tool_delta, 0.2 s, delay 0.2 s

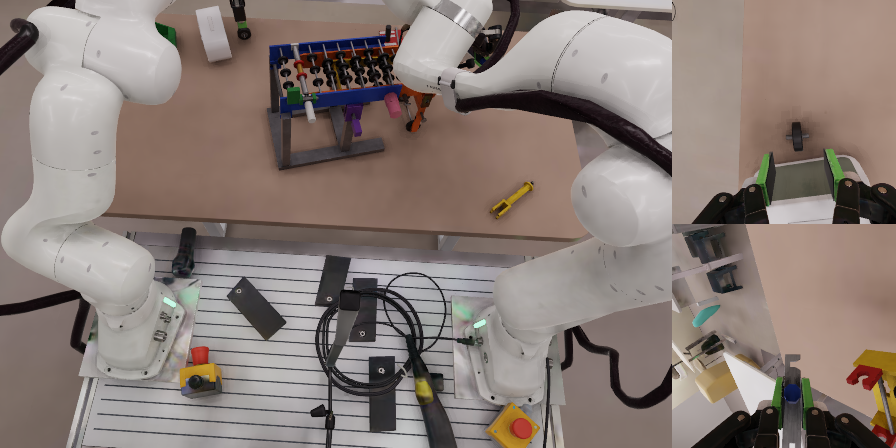R 315 792 720, 65 74 18, -76 62 19, 14. L -230 935 979, 0 100 0, 19 0 -98, 46. Camera 1010, 1 92 40, 100 -1 0

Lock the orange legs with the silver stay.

R551500481527464471486 L500500500500500500499
